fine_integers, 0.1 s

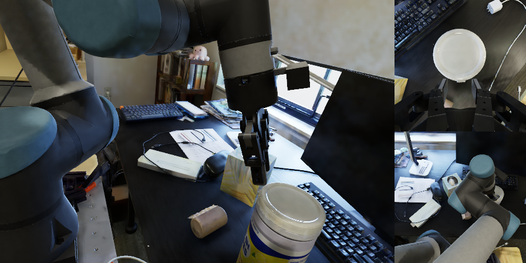R 351 -155 256, 23 -28 -93, -77 -64 0, 37. Camera 85 -367 448, 48 77 -41, 87 -46 14
35094,-15512,25635,26652,-12560,4990,3728

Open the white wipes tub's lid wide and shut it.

34533,-15201,24496,26450,-12040,5830,2318
